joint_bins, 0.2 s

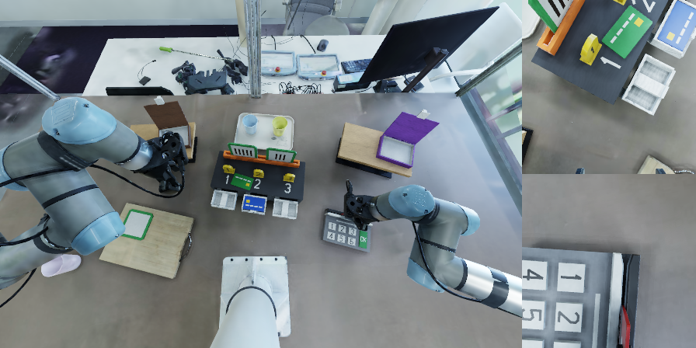R joints 27 -101 121 -68 107 -8, 279 -407 74, 0 0 -100, 98 -21 0, 3. L joints -41 -114 -129 -71 -119 9, 382 234 271, 3 -8 -100, -95 -32 0, 63. Camera 192 -36 802, 35 0 -94, -1 -100 -1

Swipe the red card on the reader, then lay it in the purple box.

129 120 128 136 128 128 0 128 128 128 128 128 128 185
